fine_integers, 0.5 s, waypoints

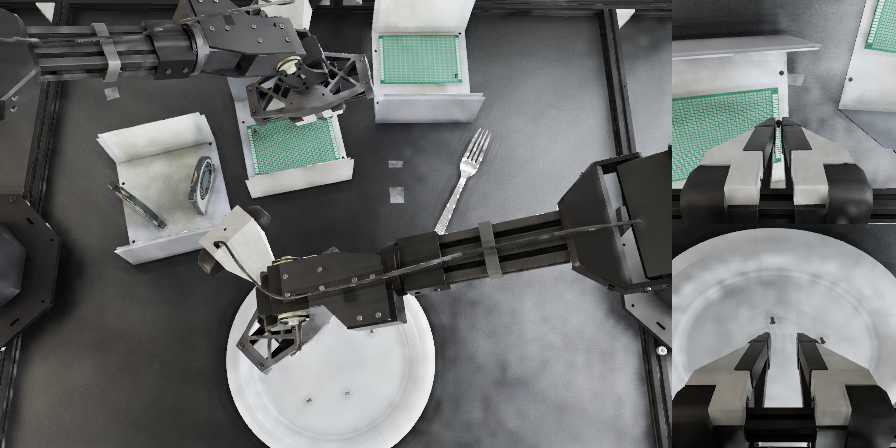R -59 44 38, 1 -2 -100, 72 -69 2, 19. L 221 18 44, 14 -21 -97, 16 -96 23, 3. Camera -161 11 788, 29 -1 -96, 0 -100 1
-5881,4380,3773,28660,12253,80,1891,22134,1849,4358,29031,2646,1831,313

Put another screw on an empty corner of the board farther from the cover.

-6032,5155,3134,28732,12462,165,1948,22767,2517,2959,29105,2828,1952,0
